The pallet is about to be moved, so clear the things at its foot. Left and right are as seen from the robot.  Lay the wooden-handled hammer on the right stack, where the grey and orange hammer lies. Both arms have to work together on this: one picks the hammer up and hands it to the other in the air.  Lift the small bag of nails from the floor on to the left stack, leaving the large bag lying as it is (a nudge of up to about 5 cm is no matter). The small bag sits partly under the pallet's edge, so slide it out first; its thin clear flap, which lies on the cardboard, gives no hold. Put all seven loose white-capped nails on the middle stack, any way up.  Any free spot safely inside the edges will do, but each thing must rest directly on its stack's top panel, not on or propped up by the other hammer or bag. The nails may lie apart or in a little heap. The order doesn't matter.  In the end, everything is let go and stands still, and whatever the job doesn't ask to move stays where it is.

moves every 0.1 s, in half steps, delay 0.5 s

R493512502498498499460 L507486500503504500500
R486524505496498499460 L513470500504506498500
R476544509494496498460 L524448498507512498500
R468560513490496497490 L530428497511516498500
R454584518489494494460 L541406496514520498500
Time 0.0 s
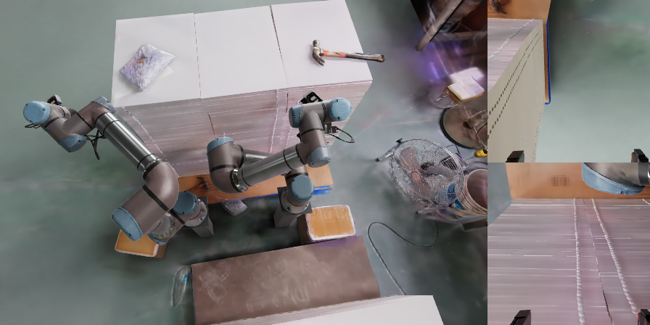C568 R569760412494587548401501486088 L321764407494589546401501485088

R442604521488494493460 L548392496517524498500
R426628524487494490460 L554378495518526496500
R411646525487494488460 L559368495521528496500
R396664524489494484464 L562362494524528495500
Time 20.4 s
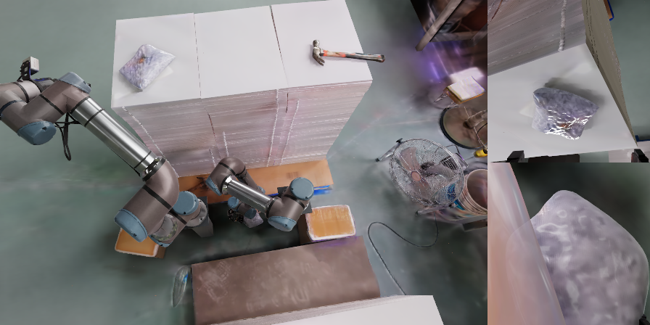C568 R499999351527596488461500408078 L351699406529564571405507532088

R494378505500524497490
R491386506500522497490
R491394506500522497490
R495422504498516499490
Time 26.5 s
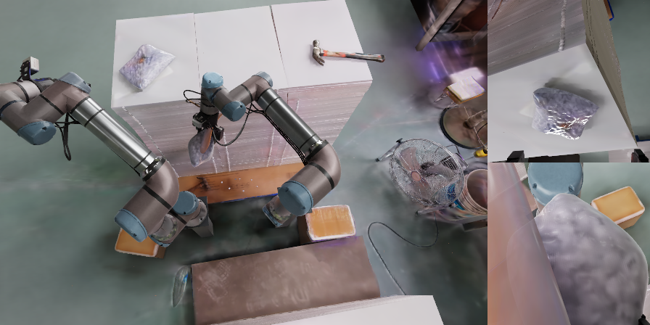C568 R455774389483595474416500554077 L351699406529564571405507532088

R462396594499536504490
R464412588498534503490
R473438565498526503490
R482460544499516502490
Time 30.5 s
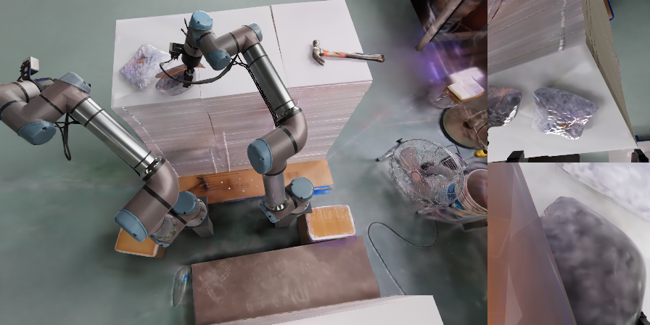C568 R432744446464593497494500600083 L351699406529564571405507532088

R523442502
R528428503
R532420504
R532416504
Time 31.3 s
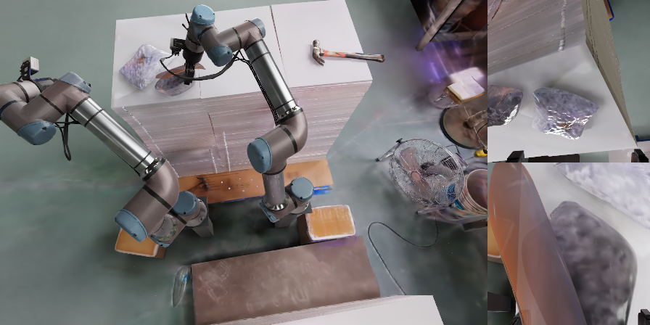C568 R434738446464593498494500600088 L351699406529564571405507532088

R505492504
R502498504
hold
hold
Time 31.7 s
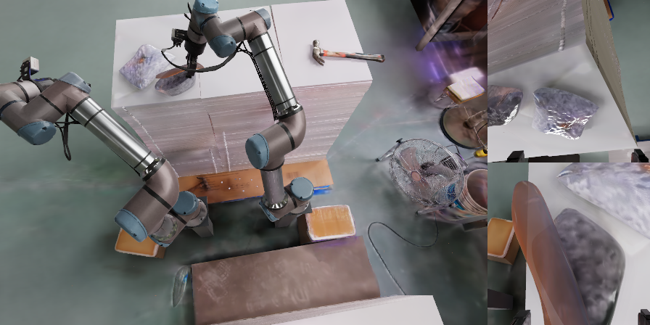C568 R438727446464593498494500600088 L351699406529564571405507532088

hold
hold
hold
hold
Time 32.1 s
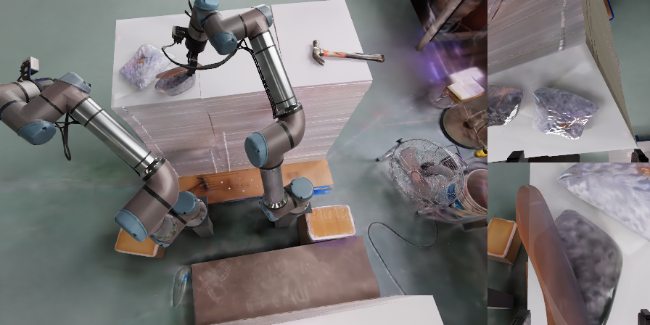C568 R439725446464593498494500600088 L351699406529564571405507532088

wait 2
R499492472501508498500
R498482443504518495500
R497474405505532494500
R495468374506544492500
R493484350506556492500
R493498334505564494500
R489536336504572495500
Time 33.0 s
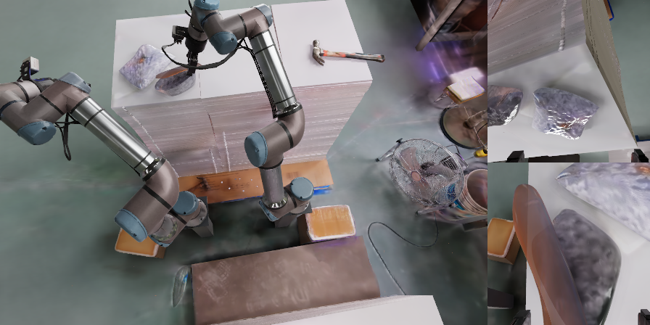C568 R439725447464593497494501600088 L351699406529564571405507532088

R487570342502576497500
R483614364498576499500
R481650386497574500500
R479676412495570504500
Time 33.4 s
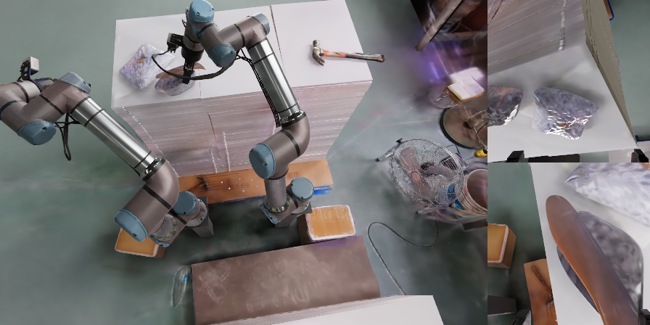C568 R438723433468595505511499599088 L351699406529564571405507532088

R477694430495568504500
R477706448494564505500
R477712458494560505500
R479714469494558505500
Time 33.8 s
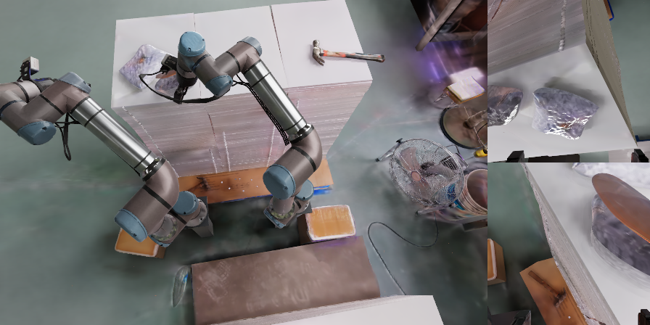C568 R436730414473595515541498591088 L351699406529564571405507532088

R479716474492556507500
R480716480494554508467
R479718484494552508467
R480720487494550508467
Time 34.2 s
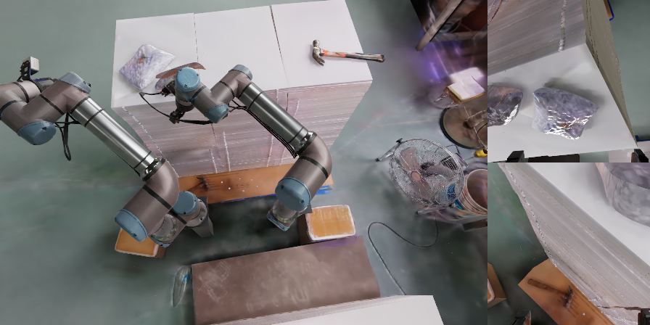C568 R433753406477595520565500576088 L351699406529564571405507532088

R478720489494550508490
R479720492494550508481
R480720493494550508500
R482720494493548510500 L520498503498498499477
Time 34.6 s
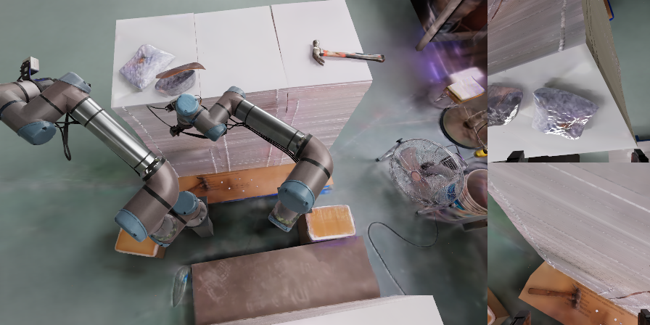C568 R430775403479595522579504561088 L351699406529564571405507532088

R481720496493548510500 L539496505498498496477
R482720497493548510500 L570494507496498492477
R482720497493548510500 L593492510494496491490
R482720497493548510500 L620490513492496487489
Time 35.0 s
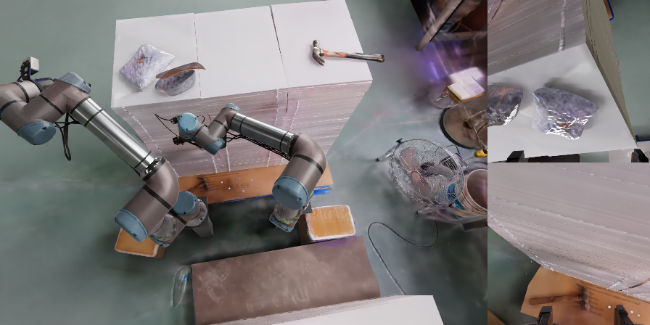C568 R428802402480595524590508543055 L351699406529564571405507532088

R484720498493548510500 L640488513492494484500
R484720498494548511500 L659486515492494481500
R486720499494548511500 L672486515490494480500
R486720499494548511500 L680484514490494477500
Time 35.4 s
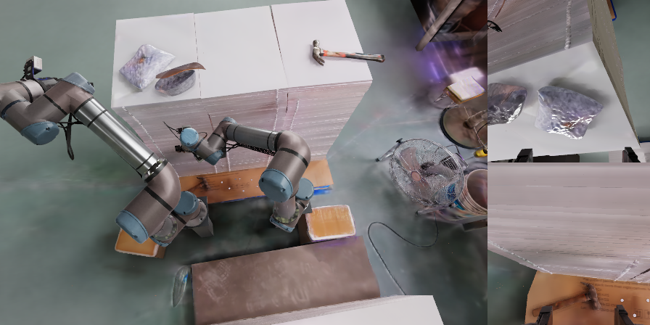C568 R425831401482595525597513521055 L355699406529564571405508531070

R486720499494548511500 L685484514488494476500
R486720502493548510500 L686486513488494476500
R486720502493546510500 L684486512489494474500
R485718504494546511500 L682486512489494474500
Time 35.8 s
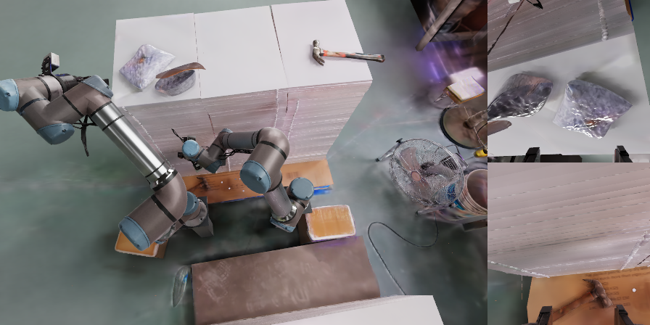C568 R422858402483595525598518500055 L371697408531565569405515529065

R485720504494546511500 L677486511491494473500
R486720505493548512500 L673486510491496473500
R486720505493548512500 L671486509490496470500
R486720505493548512500 L671486509490496470500
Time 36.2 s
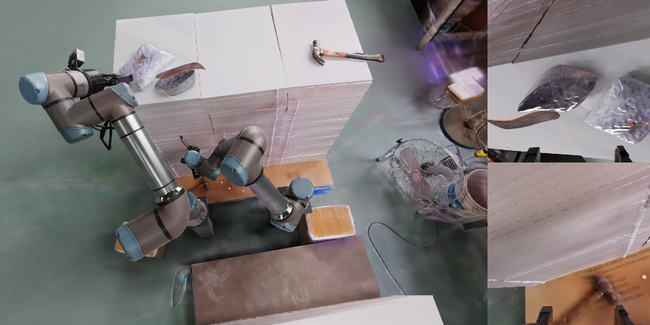C568 R420884402484595526596522480055 L393695410536565567407525526065

R488720506493548512500 L671486509490496467500
R488718506493548510500 L671484506488496466500
R490716507493550510500 L671484506489496464500
R491704508493548510500 L664486506488496466500
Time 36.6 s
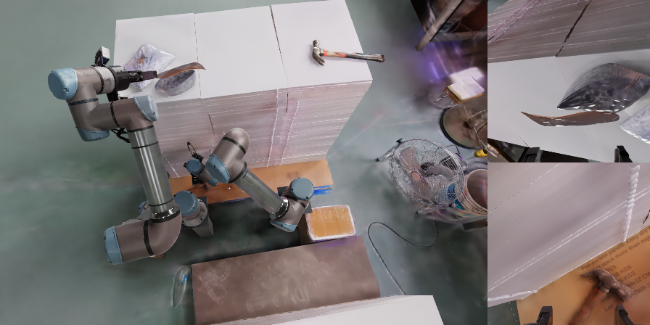C568 R418910402485595527589525462055 L415694412541564565409536522065

R492694507494546508500 L656486505490496467500
R494672508494542508500 L642488505490496470500
R495656506494538505500 L630488503492498471500
R495632506494532505500 L612490502492498474500
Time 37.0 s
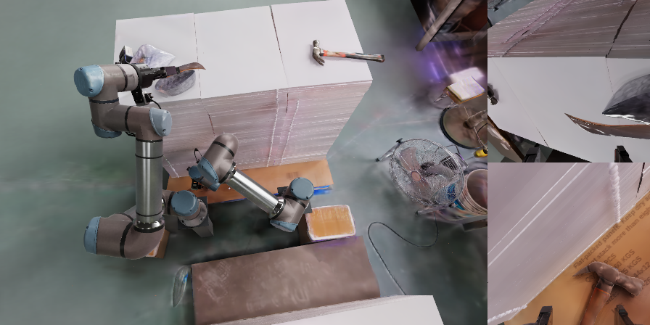C568 R417934403485595527580527446055 L433692413547561563414547519065

R496616505495528504500 L597492501494498478500
R499582504496520502500 L568494499495498484500
R500554503499514502500 L544498498497498490500
R500530503499508502500 L524498498
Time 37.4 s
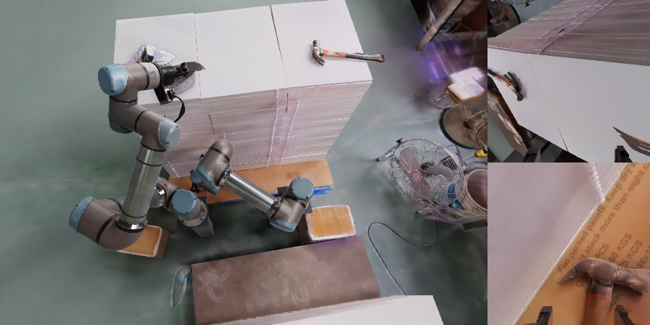C568 R416960404487596526565528429055 L454690414555556561422561515065

R502516501 L513500500
R500508500 L506500499
hold
hold
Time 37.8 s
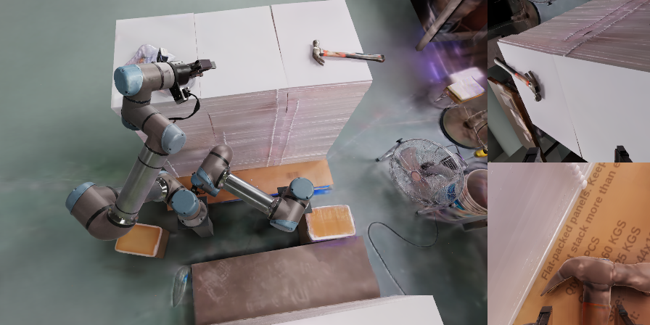C568 R415974405489596526555528421055 L466689415560553560428568513065

hold
hold
hold
R498502499
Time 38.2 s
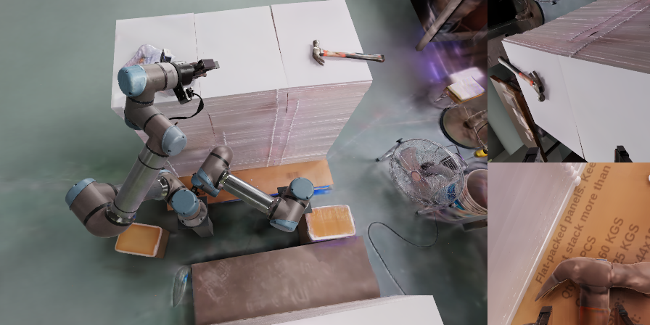C568 R415977405489596526553528420055 L468689414560552561429569512065

R496506499501502498500
R494514498
R495520496501506498500
R495526496
R497530498
R497528498
R500528497
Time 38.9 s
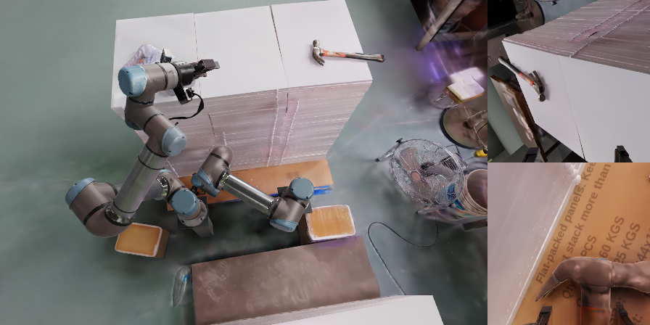C568 R415977405489596526553528420055 L468689414560552561429569512065

R500528497
R500526497
R501528498
R501528498
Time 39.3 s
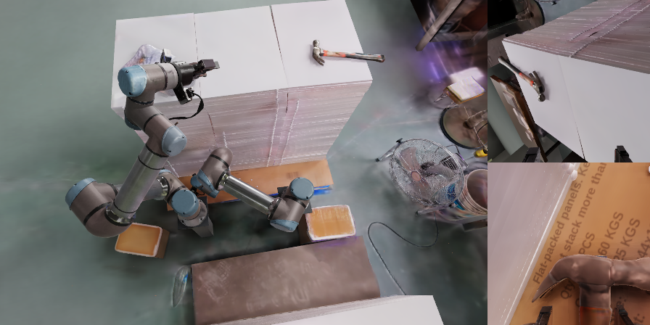C568 R414980405490596526551528419055 L468689414560552561429569512065

R501528498
R501526498
R501520498498500499460
R501514498498500499460
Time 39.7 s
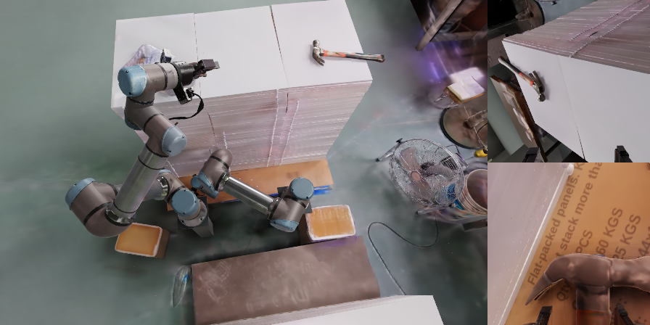C568 R414983405490596527551528418055 L468689414560552561429569512065

R501508498500500500460
R500504500
R500502500500500500460
R500500500500500500467
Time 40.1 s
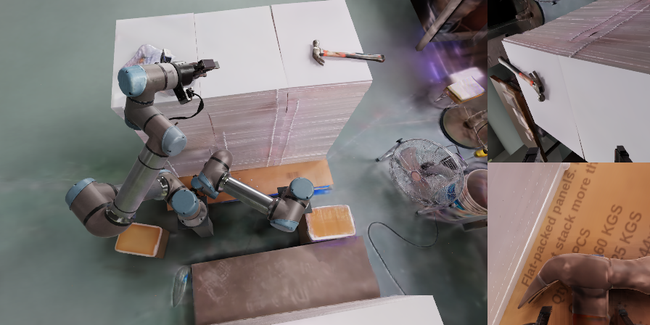C568 R414986405490596527551528418055 L468689414560552561429569512065

R501500498500500500467
R501500498500500500467
hold
hold
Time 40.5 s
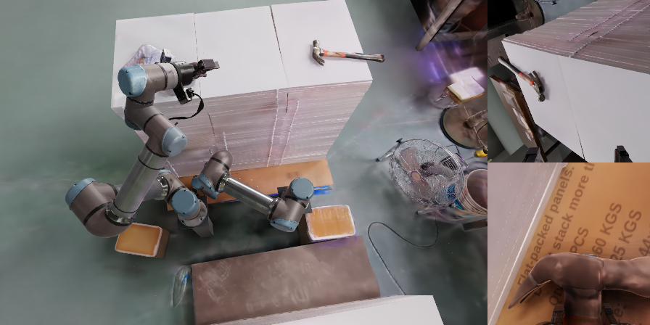C568 R414988405490596526551528418034 L468689414560552561429569512065

R501482498 L495506496497500500500
R501464498 L489514492494500501500
R501434498 L482522487492500501500
R497406500 L475528483489500502500
R496376492500502513490 L471536478487498500500
R500356483499504524490 L467542475486498502500
R505334471499506537490 L463546472484498501500
R508318463501508546490 L459550469483496502500
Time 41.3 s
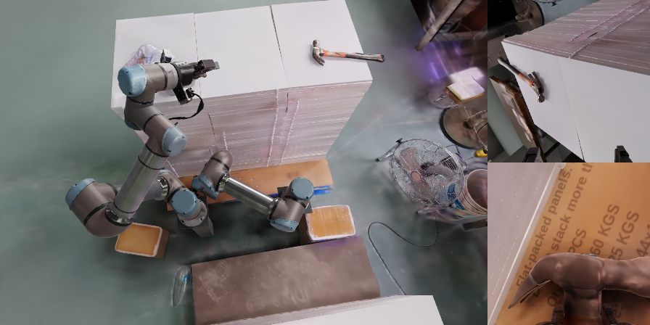C568 R415987404490596526551528418034 L468690414560552560429569511065

R513308460501510551490 L455556466480496503500
R519302459505512554490 L452560464480496503500
R523298462505516556490 L450566460478494503500
R528296466505518556490 L447570457476494502500
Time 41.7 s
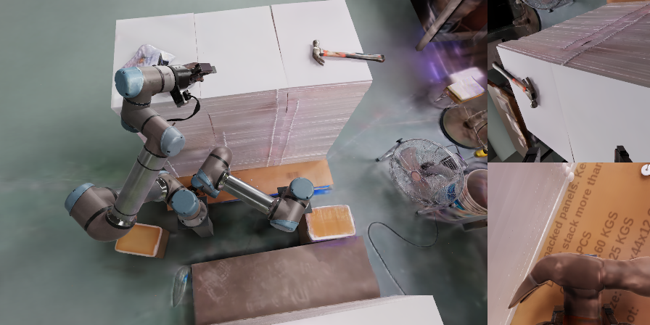C568 R415974403487596526549529418034 L465694412560556558428569508065

R532294471505520556490 L445574456475492503500
R534292475505520556490 L445576453473492502500
R536292482505522556490 L445576453473492502500
R539292485507522558490 L445578453473492502500
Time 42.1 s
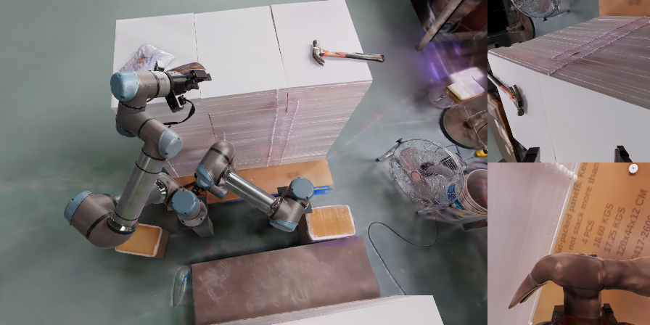C568 R416956399471592527541537417034 L461699409559560555428569502065

R541292489505522559490 L447578455472490501500
R542292491505522559490 L448580453472490501500
R543292493505522559490 L449580454472488501500
R544294495505522559490 L451582455472488501500
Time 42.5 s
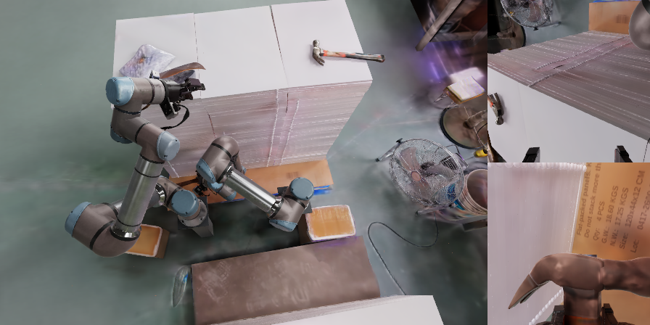C568 R420929395451581532522547415034 L454708403556567549427568492065

R545294497507520558490 L455582456470488500500
R545294497508518559490 L457582457470486500500
R547294498508518559490 L462580461468486499500
R547292498510516560490 L466580462468486499500
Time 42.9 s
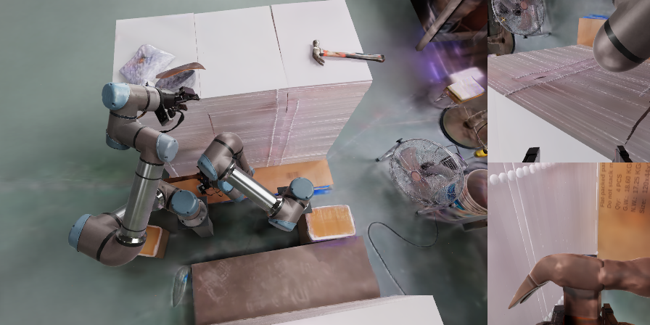C568 R425905393437567539502552415034 L447718398554572543427566481065

R548292499510516560490 L473576467468484499500
R547292501511514558490 L479574472468484499500
R549294502513514560490 L485570476470484497500
R549294502514512558490 L492566481470484497500
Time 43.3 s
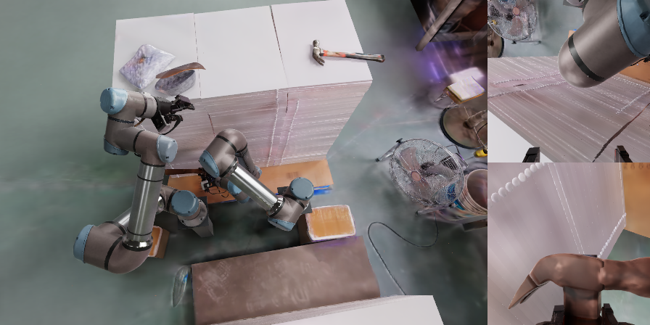C568 R430881393426549547482552417034 L442727393551577537428562470065

R548294503517512558490 L498562486472484497500
R548294503518512556490 L503558490472484497500
R546294505519512554490 L508554493475486496500
R546292505519512554490 L511548496475486496500
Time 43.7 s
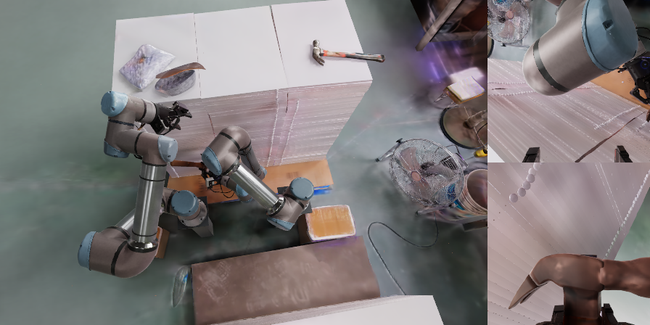C568 R434860393421531553466549420034 L438735389550581530430558459065

R542294507521512551490 L514544498478486496500
R540296507523512550490 L516540499478488496500
R535308507523512545490 L517536500481488496500
R531316506524512541490 L519534502482488497500
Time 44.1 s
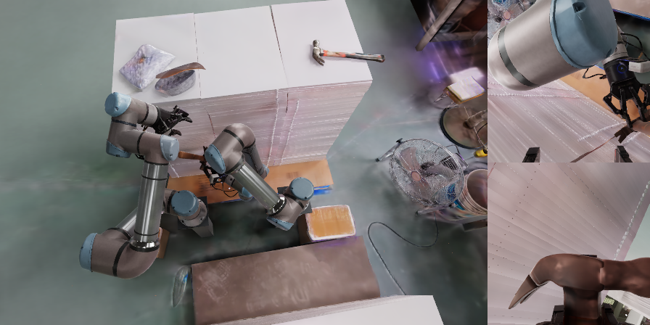C568 R440836393419508558451544425034 L437743387549584524434554448065

R525334507523510535490 L517530500484490498500
R521350506521510531490 L516528502485490496500
R515372506519510524490 L516526502487492498500
R511390506517508520490 L513524502488492499500
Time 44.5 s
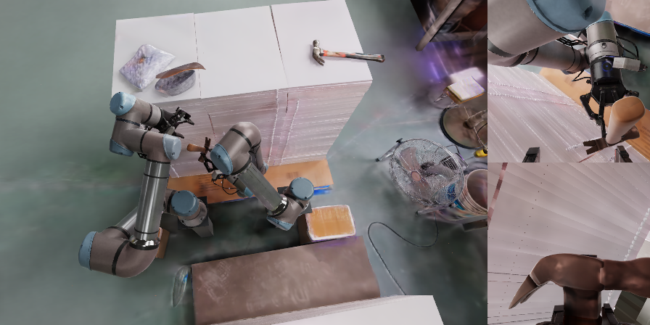C568 R445812394423486562438537431034 L439748387549585518438549439065

R508420503512506514490 L510518503491494498500
R506448502508504509490 L506512502494496498500
R504468501504502505490 L504508501
R503482500 L503504500
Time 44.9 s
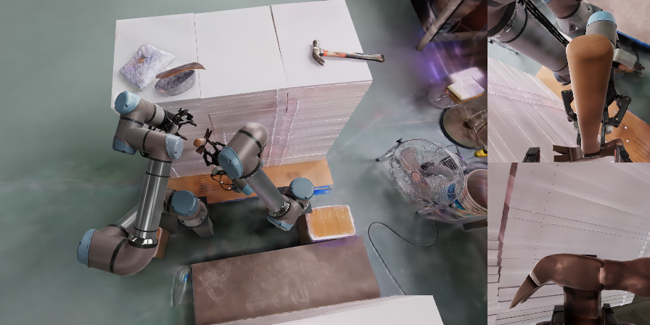C568 R448791395429468563429533437034 L441752387550586515442545433065

R501488498
R501492498
R501494498
hold
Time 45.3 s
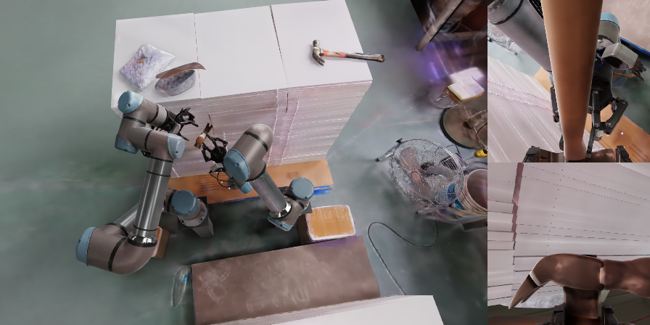C568 R449780396434459563425531442034 L442755387550586512444543429065

hold
hold
hold
hold
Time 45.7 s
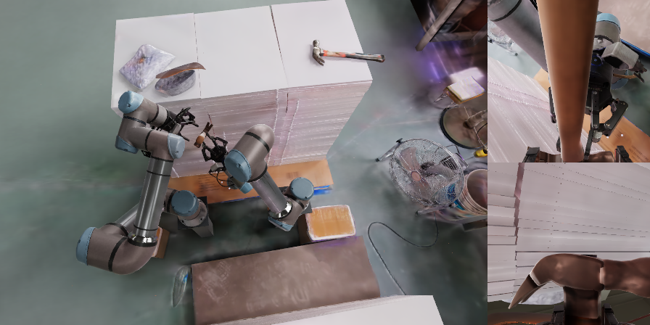C568 R449778396435458563424531442034 L443755387550586512445542428065

L509510504
L517522508499500502500
L529540512
L538554513
L540562513499500502500
L542566511
L538562509
